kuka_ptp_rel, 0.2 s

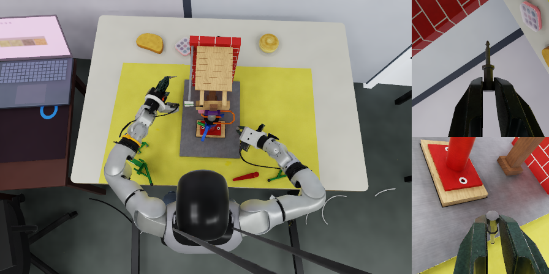R joints -40 -80 58 -5 43 -10 15, 321 -135 67, 59 65 -47, 81 -43 41, 11. L joints -66 53 -58 23 49 2 2, 474 131 164, 92 -37 -11, 12 55 -83, 10. Camera -5 0 1024, 30 -1 -96, 0 -100 1

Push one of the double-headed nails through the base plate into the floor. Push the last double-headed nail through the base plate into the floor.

R: PTP_REL {A1 1.28, A2 1.69, A3 -0.48, A4 -4.98, A5 4.80, A6 3.42, A7 -7.93}
R: GRIP(0.0)
L: PTP_REL {A1 -2.69, A2 -0.77, A3 -2.66, A4 2.41, A5 5.20, A6 -2.55, A7 4.57}
L: GRIP(0.0)
